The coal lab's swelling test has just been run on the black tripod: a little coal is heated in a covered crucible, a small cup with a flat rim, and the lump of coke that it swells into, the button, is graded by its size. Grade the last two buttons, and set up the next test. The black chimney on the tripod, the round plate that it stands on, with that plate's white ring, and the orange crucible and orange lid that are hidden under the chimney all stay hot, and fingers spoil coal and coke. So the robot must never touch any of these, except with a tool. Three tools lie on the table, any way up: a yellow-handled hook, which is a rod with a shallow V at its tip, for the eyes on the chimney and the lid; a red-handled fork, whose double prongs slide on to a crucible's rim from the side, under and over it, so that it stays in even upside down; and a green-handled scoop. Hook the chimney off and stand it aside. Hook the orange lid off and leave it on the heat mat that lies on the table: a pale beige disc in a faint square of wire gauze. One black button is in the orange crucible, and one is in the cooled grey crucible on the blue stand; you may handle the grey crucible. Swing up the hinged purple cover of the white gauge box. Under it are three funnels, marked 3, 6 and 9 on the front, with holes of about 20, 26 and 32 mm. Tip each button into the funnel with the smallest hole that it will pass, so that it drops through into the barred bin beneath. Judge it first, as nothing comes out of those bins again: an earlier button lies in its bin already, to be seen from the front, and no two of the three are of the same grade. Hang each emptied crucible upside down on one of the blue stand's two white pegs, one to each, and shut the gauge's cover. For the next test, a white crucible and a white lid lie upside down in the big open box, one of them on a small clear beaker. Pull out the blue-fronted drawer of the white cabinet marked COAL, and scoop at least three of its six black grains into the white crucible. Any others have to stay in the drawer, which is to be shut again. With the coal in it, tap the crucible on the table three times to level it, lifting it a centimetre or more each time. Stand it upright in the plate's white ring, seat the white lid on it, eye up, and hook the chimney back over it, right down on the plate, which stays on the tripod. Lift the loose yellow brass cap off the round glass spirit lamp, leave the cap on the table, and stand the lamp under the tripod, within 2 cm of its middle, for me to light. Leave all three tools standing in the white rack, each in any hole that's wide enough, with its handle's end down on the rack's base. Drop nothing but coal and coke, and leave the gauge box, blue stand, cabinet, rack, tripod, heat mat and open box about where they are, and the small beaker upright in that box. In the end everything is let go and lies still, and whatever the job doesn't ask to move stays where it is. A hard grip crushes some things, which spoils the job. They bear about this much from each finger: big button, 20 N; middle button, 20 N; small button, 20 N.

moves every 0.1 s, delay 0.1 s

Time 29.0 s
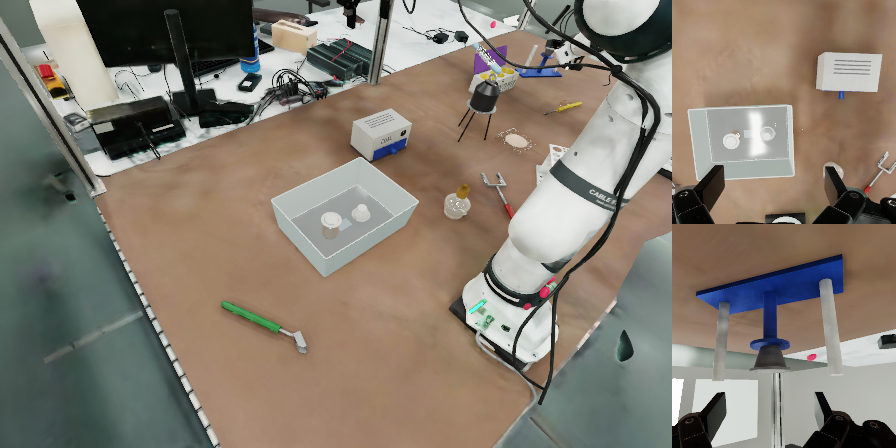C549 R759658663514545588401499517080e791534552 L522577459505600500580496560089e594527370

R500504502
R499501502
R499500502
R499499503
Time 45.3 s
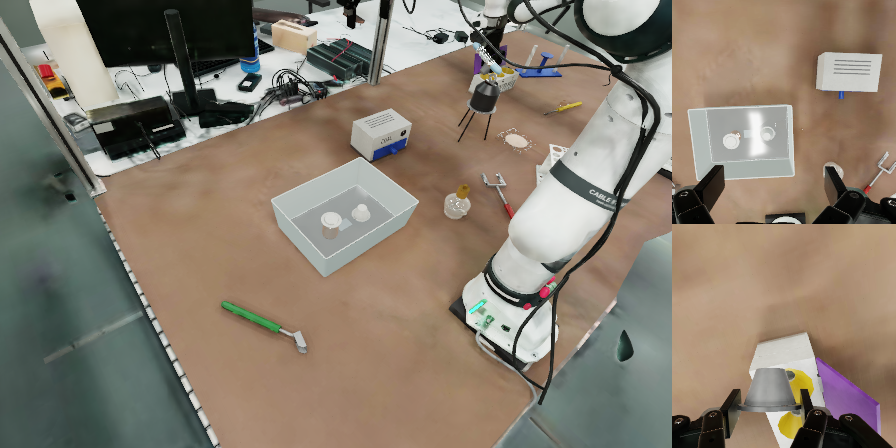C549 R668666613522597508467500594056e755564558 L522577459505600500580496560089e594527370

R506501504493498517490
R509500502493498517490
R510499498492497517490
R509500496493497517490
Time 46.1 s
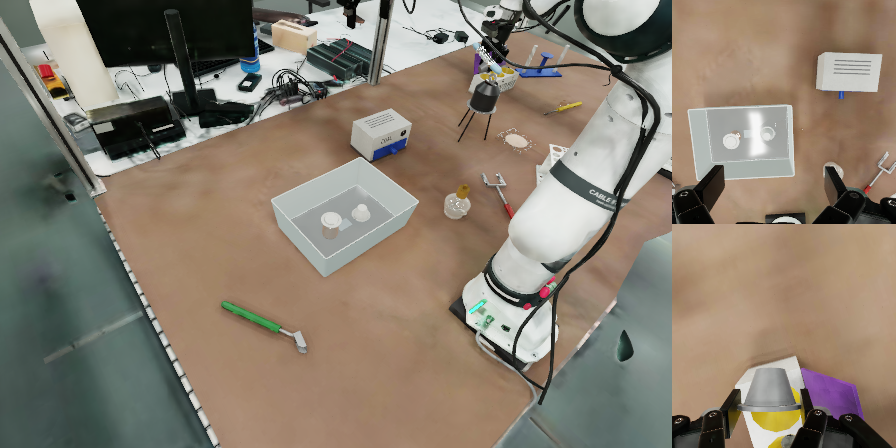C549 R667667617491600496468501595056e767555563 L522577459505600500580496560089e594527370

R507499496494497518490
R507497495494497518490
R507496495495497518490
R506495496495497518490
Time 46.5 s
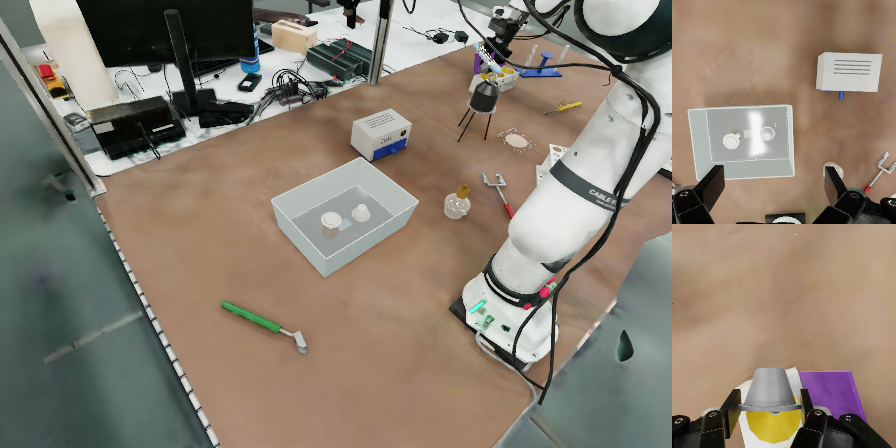C549 R668668618472595488468502595056e774552567 L522577459505600500580496560089e594527370

R506495496496497518490
R506495496496497518490
R506495496496497518490
R506495496496498518490
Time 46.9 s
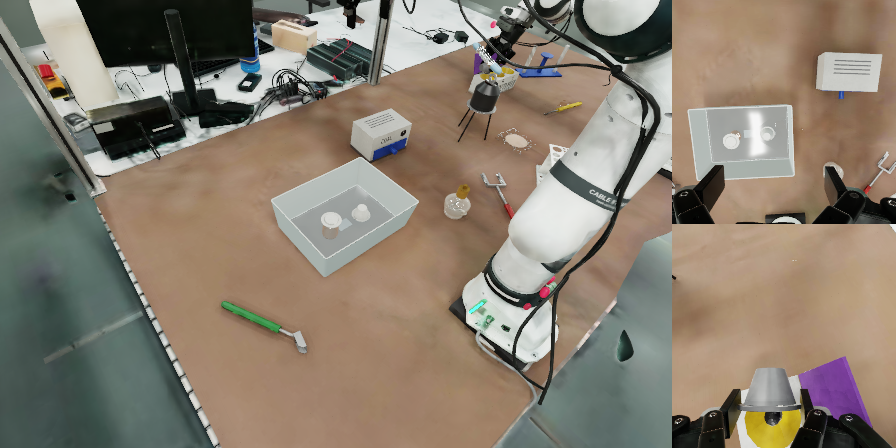C549 R669668618458589483468502595056e781551571 L522577459505600500580496560089e594527370

R504496497496498519490
R503498498496498519490
R501498499496498519490
R500498499496499520490
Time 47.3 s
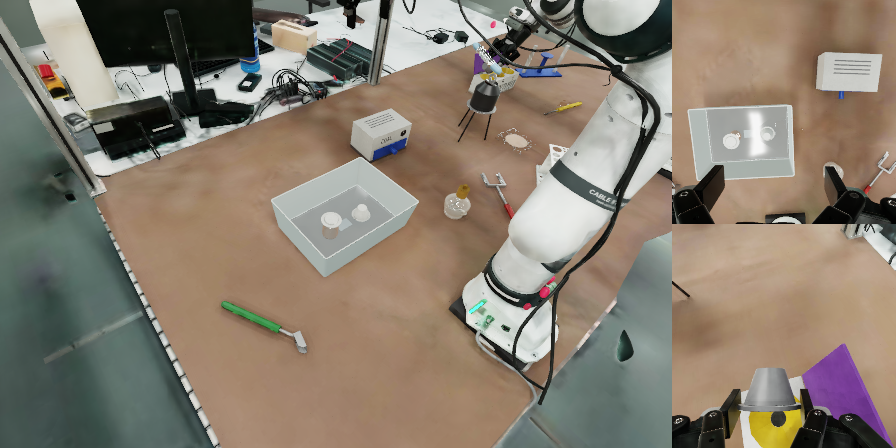C549 R671667618443579477467503594056e790552577 L522577459505600500580496560089e594527370

R499497500496499520490
R499497500496499520490
R499496501496499520490
R498494501496500521490
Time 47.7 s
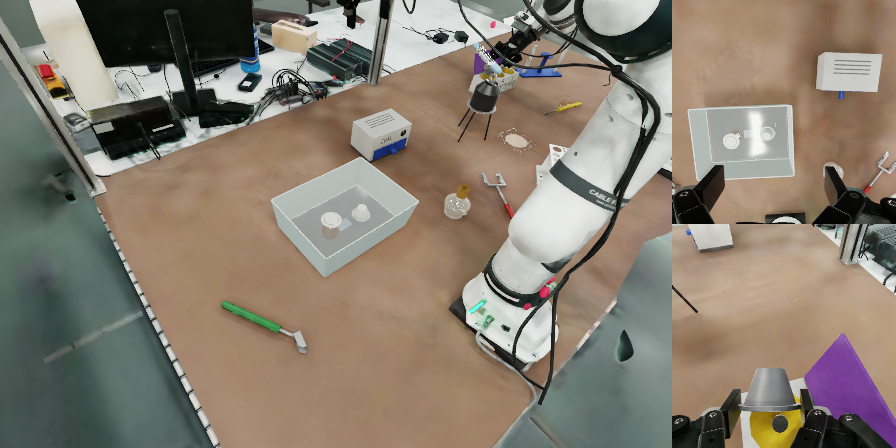C549 R673668618432568473466503594056e798558584 L522577459505600500580496560089e594527370

R497492501496500521490
R497491501496501521490
R497490502496501522490
R497489503496501522490
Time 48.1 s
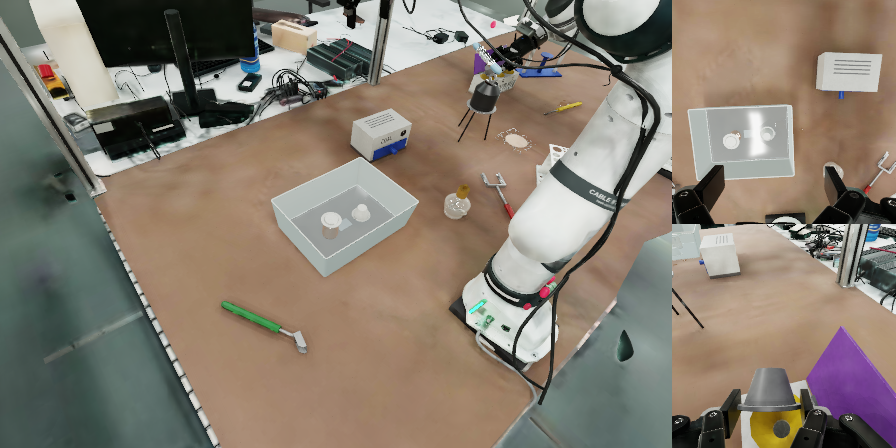C549 R674670618421552468465504594056e809569593 L522577459505600500580496560089e594527370

R498488503496502522490
R498487504496502522490
R497484504496502523490
R497482505498501518490
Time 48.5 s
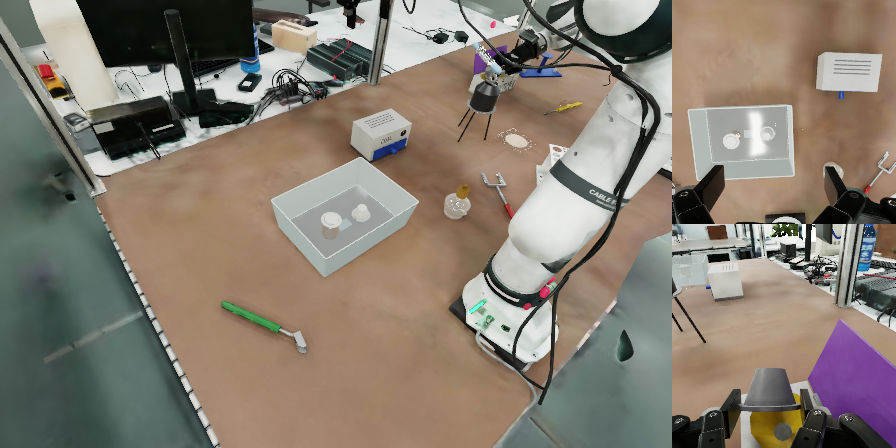C549 R674672617414539466465504594056e817580598 L522577459505600500580496560089e594527370

R495480506499502514490
R495479508501502509490
R494478507503501507490
R495479506504501505490
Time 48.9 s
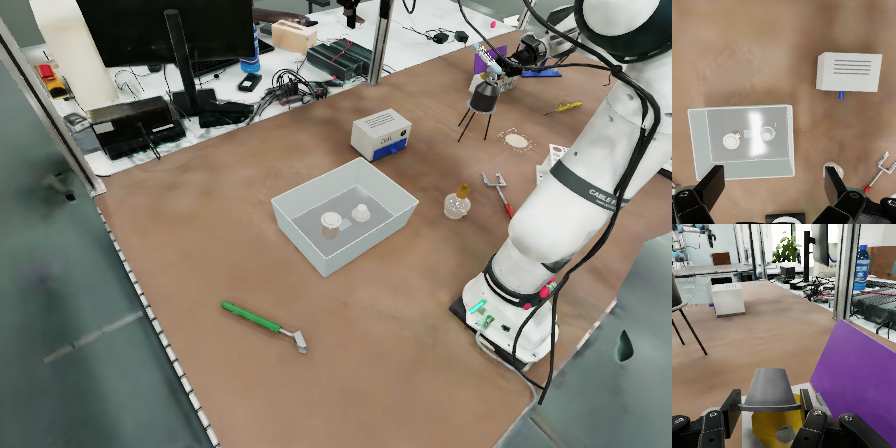C549 R674672617411529466465504594056e823588600 L522577459505600500580496560089e594527370

R496480506504501505490
R497482507503501504490
R498483507503501504490
R498484507503501504490
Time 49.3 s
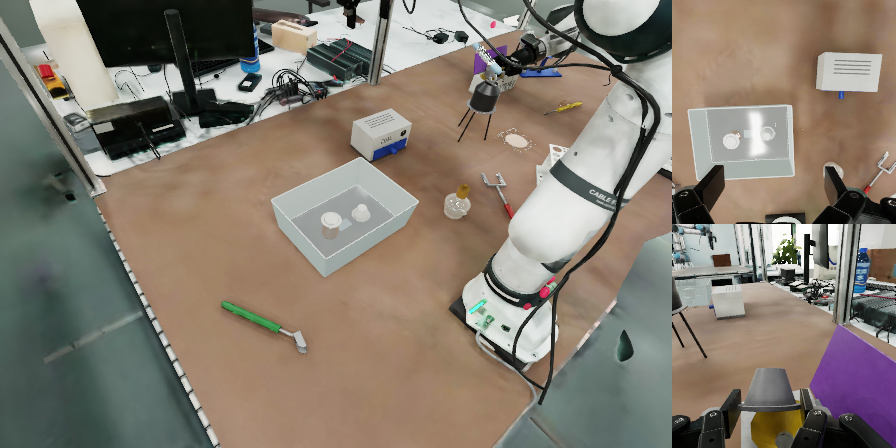C549 R674671617411529466465504594056e823588600 L522577459505600500580496560089e594527370

R498484506503501504490
R498484506503501504490
R498484506503501504490
R498484506503501504490
R498484506503501504490
R499485506503501504490
R500490505502501503490
R501495502
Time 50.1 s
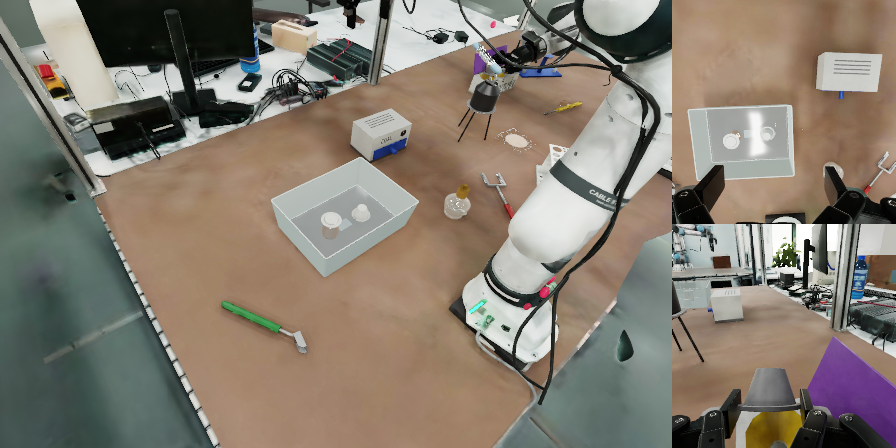C549 R673668618410527466465501594056e823588600 L522577459505600500580496560089e594527370

hold
hold
R500500498
hold
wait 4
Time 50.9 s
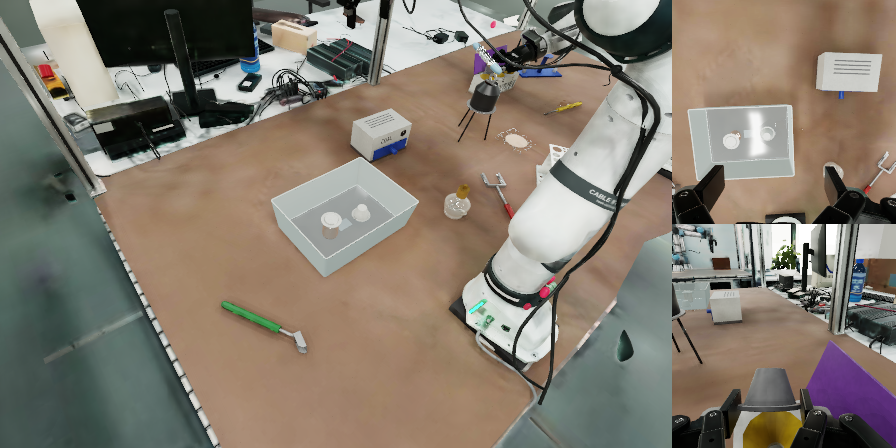C549 R673667619409526467466500594056e824588600 L522577459505600500580496560089e594527370

hold
hold
R501501498
hold
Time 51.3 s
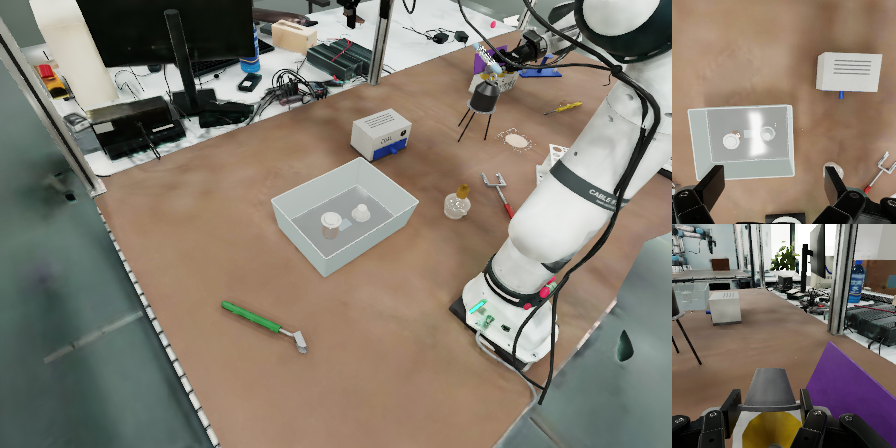C549 R673667619409526467466500594056e824589600 L522577459505600500580496560089e594527370

hold
hold
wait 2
R501485500
R501470500
